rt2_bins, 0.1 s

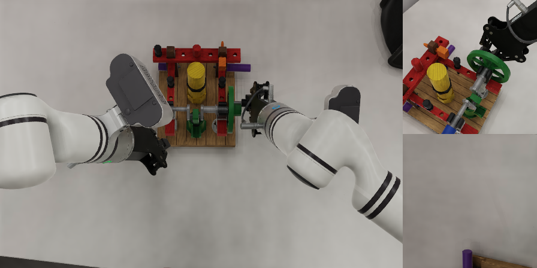R 433 -45 91, 47 21 -86, -87 -8 -50, 13. L 320 93 182, 24 -35 -90, -82 -57 1, 0. Camera 105 10 1018, 27 3 -96, 10 -99 0

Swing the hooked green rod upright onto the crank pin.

0 128 128 128 128 128 128 255 128 128 128 128 128 128 255
